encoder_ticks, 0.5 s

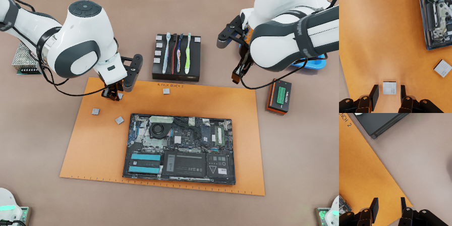R joints 43 12 -8 -132 3 145 -19, 426 -222 101, 0 0 -100, 80 -61 0, 41. L joints -40 21 -1 -133 2 153 62, 397 201 26, -2 1 -100, -97 24 3, 39. Camera -8 8 709, 43 1 -90, 2 -100 0
2536,2183,1960,541,2082,3695,1834,41,1598,2283,2039,531,2068,3791,2758,39

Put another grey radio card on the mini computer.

2536,2183,1960,541,2082,3695,1834,40,1596,2294,2041,519,2076,3826,2765,40
